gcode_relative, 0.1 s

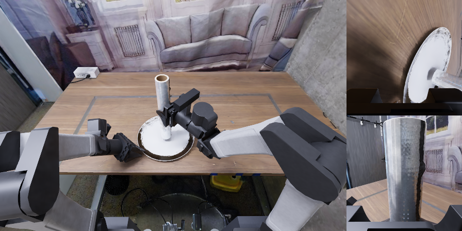R 391 70 179, 71 71 6, 71 -71 0, 42. L 291 165 31, 47 -52 -72, 52 -50 70, 24. Camera -59 26 618, 69 1 -72, 0 -100 -1

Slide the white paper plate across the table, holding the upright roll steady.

T1 G91 G1 X0.1 Y0.1 Z-4.2 A-0.3 B0.4 C0.0 S0.0
T2 G91 G1 X0.7 Y-0.6 Z-2.7 A0.0 B0.0 C0.0 S23.5
